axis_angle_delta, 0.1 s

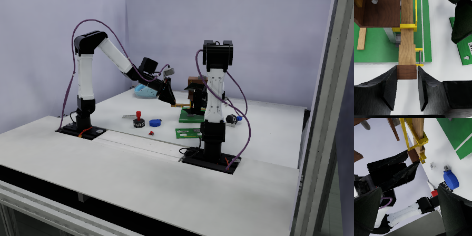R 276 -78 123, 54 77 -34, -41 -11 -91, 90. L 316 9 97, 33 -86 -40, -93 -36 0, 30. Camera -878 -591 513, 84 41 -36, 44 -90 0

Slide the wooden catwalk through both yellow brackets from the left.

right position: 0.0 0.0 0.0; rotation: -0.66 -0.68 0.32 0.1; gripper: 9.0
left position: 0.1 -0.1 0.0; rotation: 0.29 0.59 -0.76 0.7; gripper: 1.9
